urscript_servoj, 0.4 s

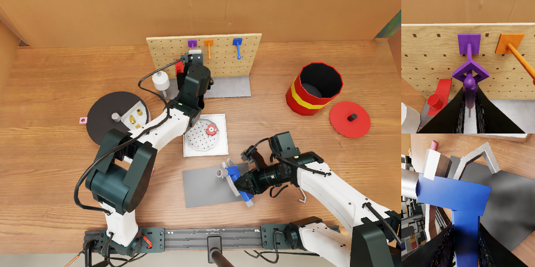R joints 13 79 30 -38 -46 -12, 155 -90 63, -12 72 -69, 38 -61 -70, 28. L joints -29 117 74 21 -27 -11, 534 44 162, 94 0 -34, 0 -100 0, 14. Camera 68 26 801, 34 0 -94, -3 -100 -1
servoj([0.2270, 1.3735, 0.5270, -0.6714, -0.8092, -0.2060]) # right
rq_move(182) # right
servoj([-0.5008, 2.0506, 1.2895, 0.3655, -0.4740, -0.1845]) # left
rq_move(220) # left

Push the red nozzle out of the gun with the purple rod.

rq_move(255) # right
servoj([-0.5128, 2.0121, 1.2307, 0.3902, -0.4882, -0.1900]) # left
rq_move(255) # left
